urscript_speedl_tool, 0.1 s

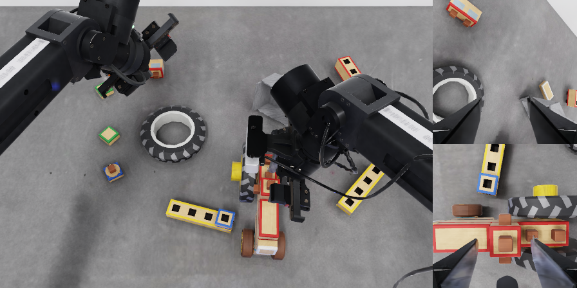R 99 569 265, -27 96 3, 8 -1 100, 51. L -97 508 467, 30 78 55, 74 -55 38, 44. Camera 716, 1 86 51, 100 -1 0

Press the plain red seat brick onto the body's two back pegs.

speedl(in_tool([-0.025, 0.036, -0.112, -0.17, 0.12, 0.25]), a=5) # right
rq_move(88) # right
speedl(in_tool([0.000, 0.000, 0.000, 0.00, 0.00, 0.00]), a=5) # left
rq_move(123) # left
